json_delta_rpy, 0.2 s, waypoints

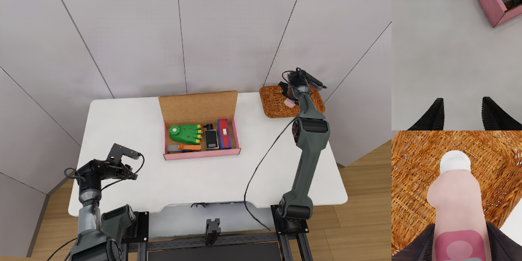R 500 -440 132, 20 -30 -93, -78 -62 3, 45. L 184 303 178, 37 -17 -91, -40 -92 1, 35. Camera -147 23 1051, 48 0 -88, -4 -100 -2

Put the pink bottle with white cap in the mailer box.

{"right": {"position": {"x": -17.3, "y": 37.7, "z": 7.3}, "rotation": {"roll": -0.4, "pitch": -1.7, "yaw": 5.5}, "grip": 0.00}, "left": {"position": {"x": 0.0, "y": 0.1, "z": -0.1}, "rotation": {"roll": 0.0, "pitch": 0.1, "yaw": 0.0}, "grip": 0.36}}
